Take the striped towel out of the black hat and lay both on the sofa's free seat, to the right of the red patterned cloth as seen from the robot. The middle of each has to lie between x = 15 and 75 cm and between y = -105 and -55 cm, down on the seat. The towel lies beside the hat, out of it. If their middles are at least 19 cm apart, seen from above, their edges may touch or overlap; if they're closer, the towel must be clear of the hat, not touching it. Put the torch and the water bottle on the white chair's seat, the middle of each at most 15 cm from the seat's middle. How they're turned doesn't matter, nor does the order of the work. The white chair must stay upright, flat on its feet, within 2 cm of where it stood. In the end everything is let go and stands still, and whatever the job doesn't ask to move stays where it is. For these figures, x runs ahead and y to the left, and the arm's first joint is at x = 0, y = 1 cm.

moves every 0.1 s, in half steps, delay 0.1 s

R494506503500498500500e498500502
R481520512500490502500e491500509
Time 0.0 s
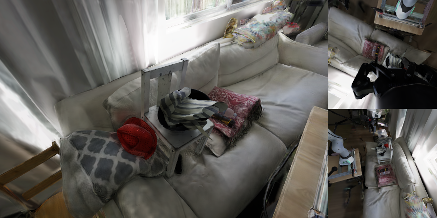C544 R570518381519598499452508412084e641456298

R458542524500478504500e480500518
R431570536503464508500e469500529
R408598547503452510500e455500540
R390624550503442510500e442504549
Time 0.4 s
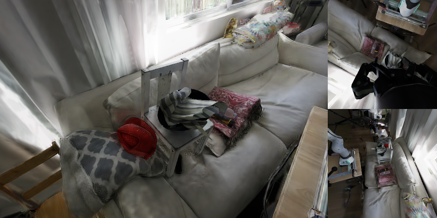C544 R562525386516599503464508407084e637456301

R378642549503432510500e433506554
R369656544505426512500e425510559
R369666536505420514500e423516561
R372672528507416513500e421520561
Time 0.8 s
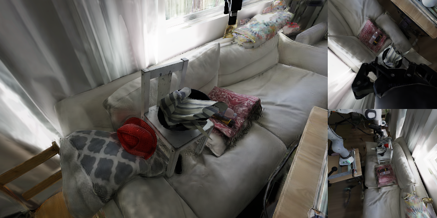C544 R543548392508599510498510400084e628458309

R379672515507416513500e421526559
R388668504509416513500e421530557
R397660493511420513500e425534553
R410648484511424513500e430534547
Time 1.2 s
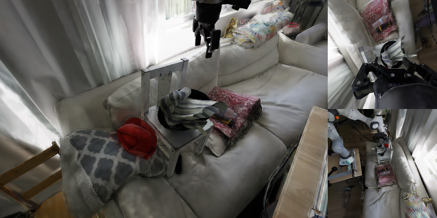C544 R526574394496599514538515409084e616462318

R426634479511430513500e436534542
R440614477511436511500e445534535
R452594476511446511500e454530528
R462568479509458509500e466524521
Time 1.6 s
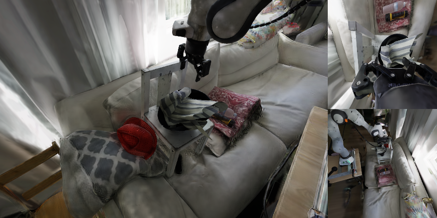C544 R516594390486598516564521426084e607467324

R475542486507470507500e477516512
R485518493505482506500e490506505
R492502499504490504500
R494494499502494504500
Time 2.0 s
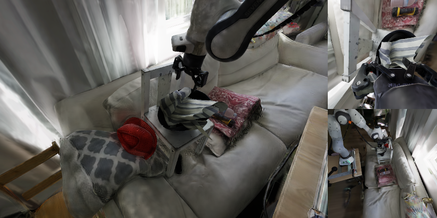C544 R513600388483597517571524434084e603469326

R496494498502496504500
R496494498
R498494498
R500496498
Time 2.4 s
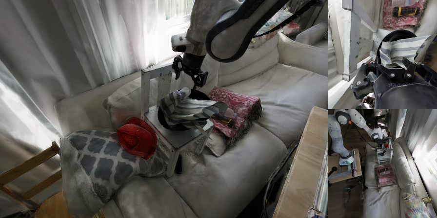C544 R513600388482597517572525435084e603469327

R502496498
R502496498
R504496500
R504496500
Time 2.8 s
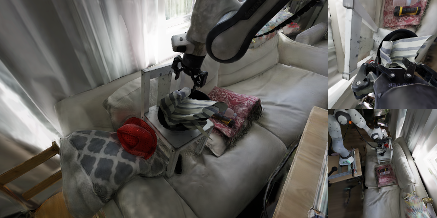C544 R513600388481597517572526436084e603469326

R504496500
R502496500
hold
hold
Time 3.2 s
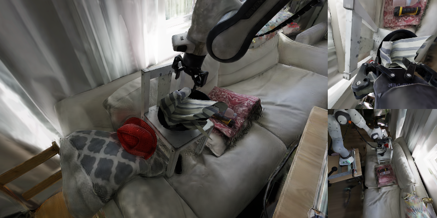C544 R513599388481597517572526436084e603469326

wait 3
R493528509
R486556517
R480568522
R474586526
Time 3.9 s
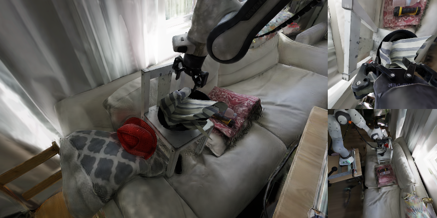C544 R513603388481597517572526435084e602471327

R467592529
R463590530
R463586530
R464568527
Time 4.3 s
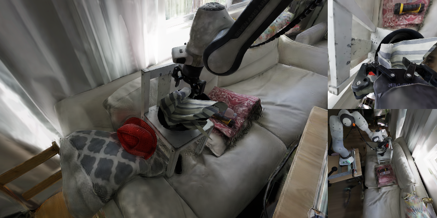C544 R512614390481597516572525435084e596476332

R468552523
R474534520
R477520516
R481514514
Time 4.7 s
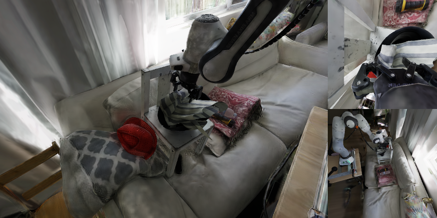C544 R510619392481597516572525435084e593480334

R483512514
R485512511
R485514511
R487514509502498500460
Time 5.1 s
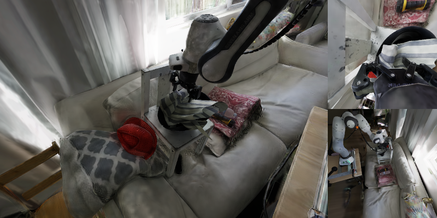C544 R509619392481597517572526435084e592480334

R491512507502500500460
R494508505500500500460
R496502502500502500460
R500498500500502500460
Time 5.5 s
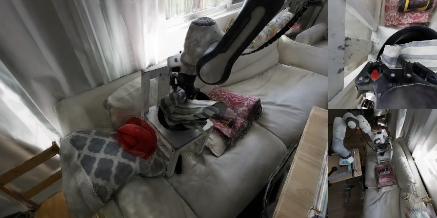C544 R508621393481597517573526436054e591482335

R500496500500502500460
R502496500500502500460
R502496498500502500463
R504498498500502500471
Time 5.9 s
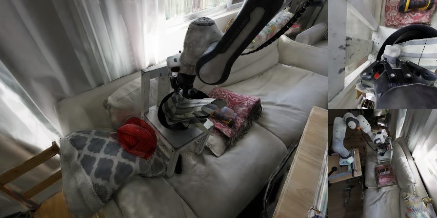C544 R508621393481597517572526436026e590482335

R504498498500502500474
R504498498500502500474
R504498498500500500474
R504498498
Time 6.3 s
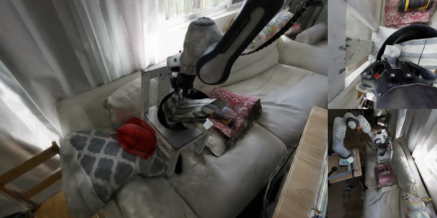C544 R508621394481597518572526435026e591482335

R504498498
R504498498
R504498498
R509468493
R513438489
R520394482
R528362475
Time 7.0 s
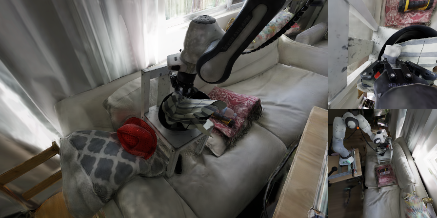C544 R508616394480596519571528436026e594479333

R537340468
R541334464
R545334464494500497490
R547338464494500497490
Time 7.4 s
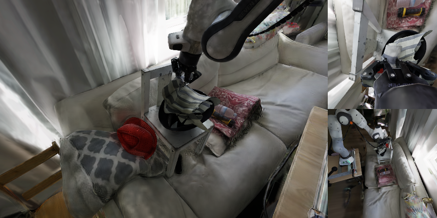C544 R510593392480596520571528435026e604469325

R545342466494498497490
R545346468494496499490
R543348468494494499490
R541348468494494499490
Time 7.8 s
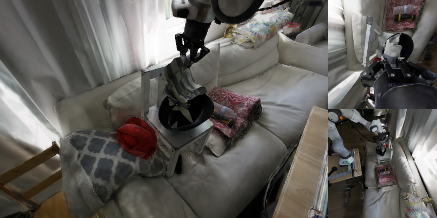C544 R515570389481596520570528434026e617461315

R537354470494494499490
R531358471494494499490
R520402478494494499490
R509442485494494499490
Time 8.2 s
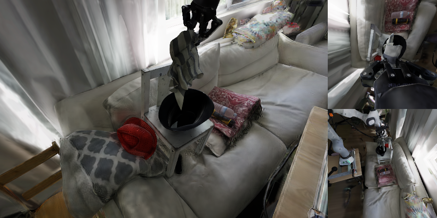C544 R521549386481596520570528434026e627457308

R501478490494492499490
R495498492494492499490
R493502495494492499490
R493500495494494499490
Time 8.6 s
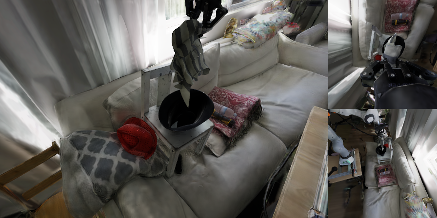C544 R521546385481596520570527434026e629457306

R494500497496494498490
R492496501
R492496503
R494496503
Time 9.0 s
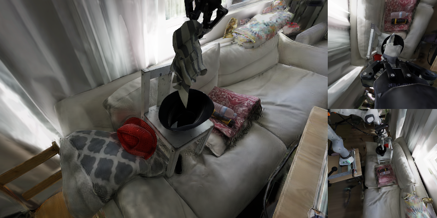C544 R521546385481597517572526436026e629457306

hold
hold
hold
hold
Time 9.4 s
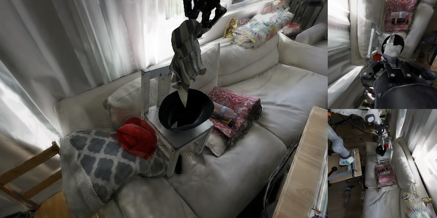C544 R521546385481597517572525436026e628457307

hold
R515502509498512500490
R530504517496522500490
R549506530492538501490
R564508538492550501490
R572508542490556501490
R576506541490560499490
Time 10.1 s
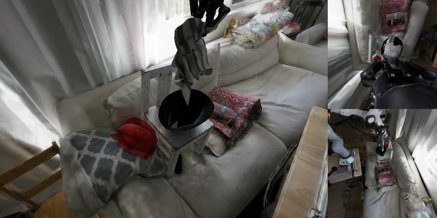C544 R528548391485597516559522422026e629457307

R580506539490560499490
R578506539492560499490
R578504539492560499490
R578504539492560499490
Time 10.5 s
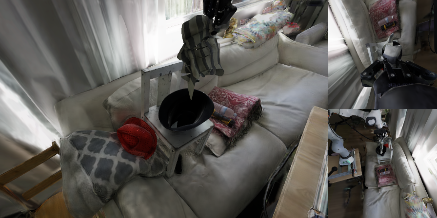C544 R539550398490599514535516408026e630457308

R576504541492560499490
R574504541492562499490
R572506544492562499490
R570510544492562499490
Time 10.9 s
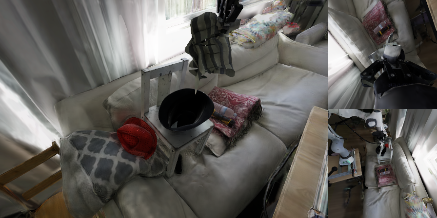C544 R550551405494599511508511401026e631457310

R567514546492560499490
R565516548492560499490
R563518548490560497490
R561520549490562497490
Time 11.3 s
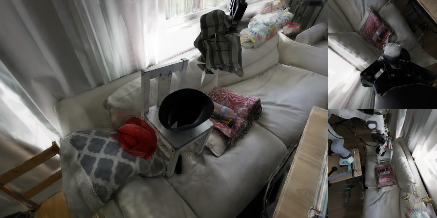C544 R561553411497600507480507402026e631457312

R559522551490562499490
R557522553490562499490
R557524553490560499490
R557524553492560497490
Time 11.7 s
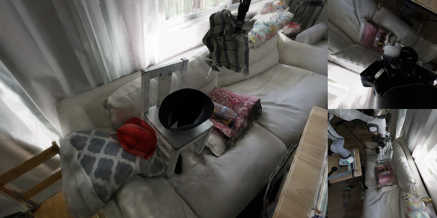C544 R570556419499600502453502412026e630458316

R559526557496558498490
R562528561500556500490
R564530562502554504490
R564532566504554504490
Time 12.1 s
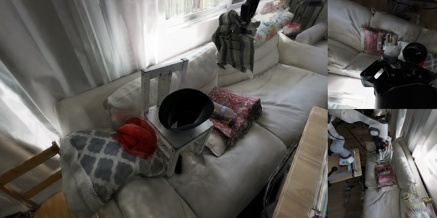C544 R580559426499600500432499426026e629460321

R563536571509554505490
R561538571509554505490
R557540571509554505490
R557540573508554503490
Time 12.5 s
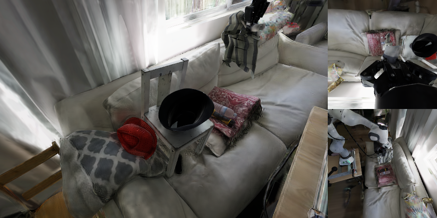C544 R591564435497600502416498445026e629461326

R557542575508554503490
R557542575510554503490
R555544577510554503490
R555546577510552503490
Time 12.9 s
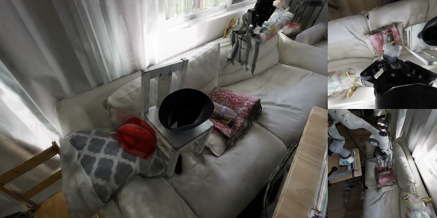C544 R600570445495600505406497467026e628463331

R555546577508552503490
R555548577508552503490
R557548579508552503490
R557548579508554501490
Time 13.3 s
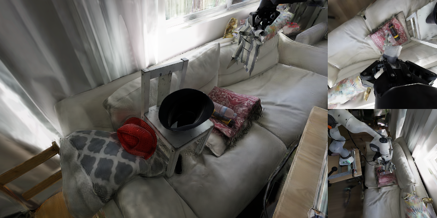C544 R609577454494599509401495490026e627467338

R557548579508554501490
R557546579510552501490
R558546581510552501490
R558546581510552501490
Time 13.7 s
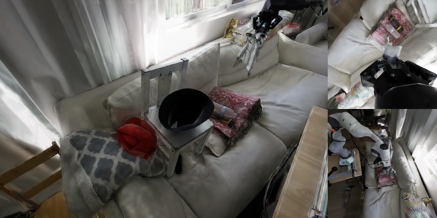C544 R618584464495599512401493514026e625472346

R560546581508552501490
R560546583508552501490
R560546583510552501490
R560548583510554501490
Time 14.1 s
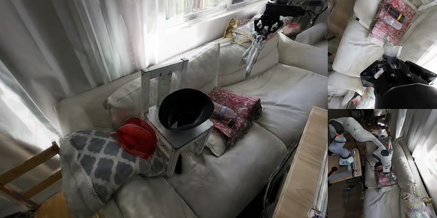C544 R626590473496599515408490537026e625479354

R560552581510554501490
R557554579510554499490
R555560577510556499490
R553564575510556499490
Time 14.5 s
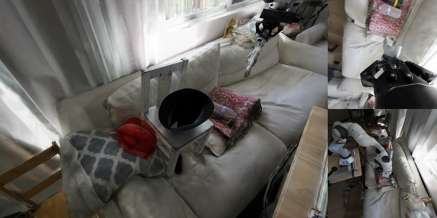C544 R634598482498598518420488559026e624487362

R549572572510550499490
R546576568508542499490
R544574562508536497490
R539576557508526497490
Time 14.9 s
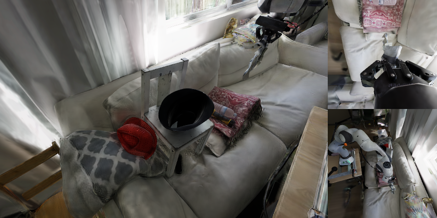C544 R641610489500598519434486574026e625497369

R535580553508516495490
R529582550508510495490
R522588546508508497490
R516592541508506497490
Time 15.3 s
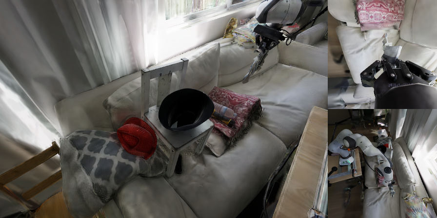C544 R645623493501598519438486577026e626508375

R513592537508506497490
R511594533508504497490
R509592531508504497490
R509592531508504497490
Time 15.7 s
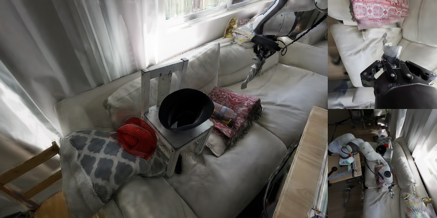C544 R647637495501598519438486577026e628520378

R511592527508504497490
R512592523508504495490
R514592519508504495490
R517590514508504497490
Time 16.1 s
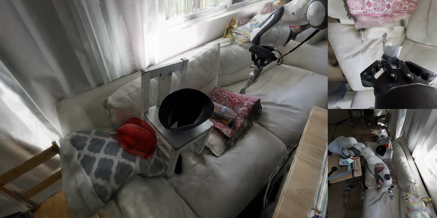C544 R649652495501598519438486577026e630531380

R519590510508504497490
R521588506508504497490
R524586500508502497490
R524586494508502497490
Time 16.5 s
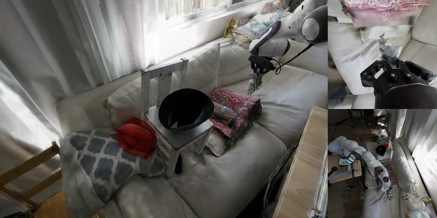C544 R652666492502598518439486578026e633542381

R523584490508500497490
R527580485508500497490
R529580483508498497490
R528576481508498497490
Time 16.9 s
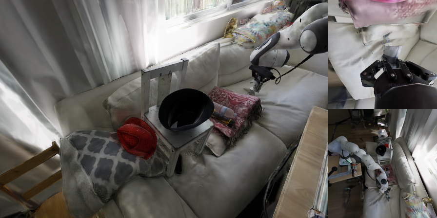C544 R656679488502598518441486579026e636551380

R528578481508496497490
R528578479508496495490
R526574480508496495490
R519556488508496495490
